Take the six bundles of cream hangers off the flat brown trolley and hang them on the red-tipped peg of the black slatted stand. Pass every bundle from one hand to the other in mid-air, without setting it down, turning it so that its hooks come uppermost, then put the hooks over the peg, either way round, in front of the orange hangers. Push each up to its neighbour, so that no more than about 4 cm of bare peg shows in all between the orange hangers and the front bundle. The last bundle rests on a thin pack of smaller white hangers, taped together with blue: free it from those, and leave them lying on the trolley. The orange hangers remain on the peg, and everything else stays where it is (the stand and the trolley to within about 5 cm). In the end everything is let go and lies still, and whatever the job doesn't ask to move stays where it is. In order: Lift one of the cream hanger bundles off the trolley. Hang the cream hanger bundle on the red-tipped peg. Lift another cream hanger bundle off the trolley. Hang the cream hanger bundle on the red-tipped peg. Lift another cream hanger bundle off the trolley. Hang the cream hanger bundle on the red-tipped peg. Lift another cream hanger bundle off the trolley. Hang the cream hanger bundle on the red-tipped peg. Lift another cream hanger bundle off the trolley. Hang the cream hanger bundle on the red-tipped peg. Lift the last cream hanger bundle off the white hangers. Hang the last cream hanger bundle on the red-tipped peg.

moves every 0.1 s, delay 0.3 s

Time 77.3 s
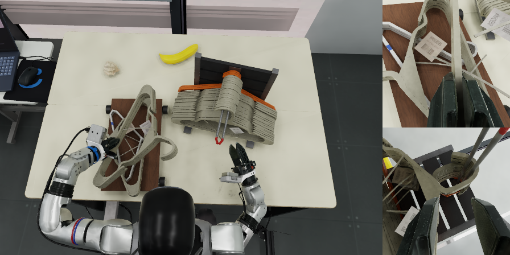C568 R534716322454465582540410484033e538737248 L445727332554559560584466458005e412699265

R467468478514481499500 L535467486499518473495
R465470485513481498500 L535468484498518474495
R463471489512481498500 L535470483497519474495
R462472490512481498500 L536476480495520476495
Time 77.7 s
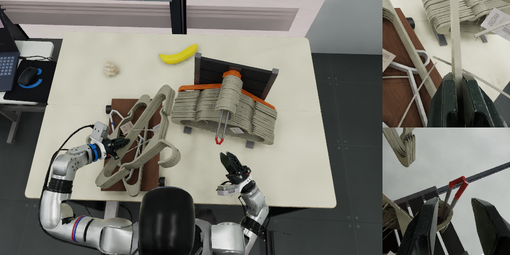C568 R524705314439455565541412478033e540736247 L454719328577544547564446446005e413699267

R461472491511481498500 L537482478493521477495
R464474492510483498500 L537490477491521481495
R467476492509484498500 L535496476491521484495
R481486495504490499500e504496516 L522497484494514490495
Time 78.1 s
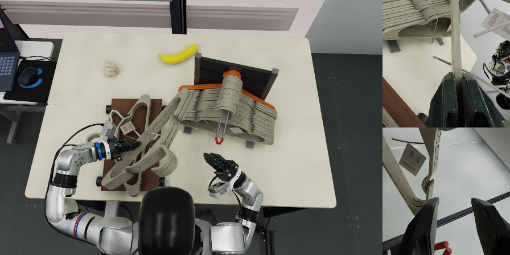C568 R509694310424449540543414473033e542736255 L466712322594523525534429439005e415702271

R493495498501496500500 L510497492497507495495
L502495498500502497495
R502500502 L502493498501502497495
R502501502 L502493499501501497495
